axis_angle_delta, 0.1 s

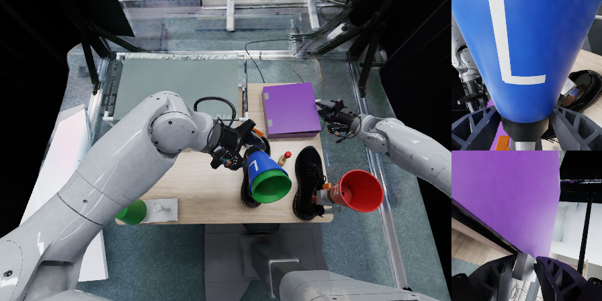R 598 -173 67, 70 56 -44, 30 33 89, 24. L 329 122 272, -5 -71 -70, -52 62 -59, 45. Camera 165 202 792, 32 0 -95, -1 -100 0

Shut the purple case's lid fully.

right position: 0.1 0.0 -0.8; rotation: 0.79 0.17 -0.59 2.5; gripper: 2.3
left position: 0.0 0.0 0.0; gripper: 0.0
